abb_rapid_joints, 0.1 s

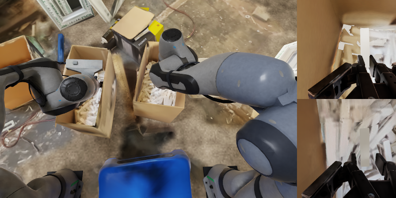R joints 31 21 -4 -120 -1 138 44, 507 -130 85, -4 -5 -100, 28 96 -6, 39. L joints -37 -8 17 -153 54 159 111, 456 221 160, 44 11 -89, 3 -99 -10, 15. Camera 127 -17 907, 31 -2 -95, -3 -100 1
T_ROB_R: MoveAbsJ [31.2,20.9,-4.2,-120.2,-0.6,138.2,44.3], vmax, fine, tool0;
T_ROB_R: g_MoveTo 39.2;
T_ROB_L: MoveAbsJ [-36.7,-8.2,16.6,-152.8,54.1,159.4,111.0], vmax, fine, tool0;
T_ROB_L: g_MoveTo 14.5;

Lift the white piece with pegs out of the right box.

T_ROB_R: MoveAbsJ [30.9,21.1,-4.0,-120.1,-0.4,138.0,44.2], vmax, fine, tool0;
T_ROB_R: g_MoveTo 39.4;
T_ROB_L: MoveAbsJ [-36.6,-8.6,16.6,-152.9,54.1,159.2,111.0], vmax, fine, tool0;
T_ROB_L: g_MoveTo 0.1;
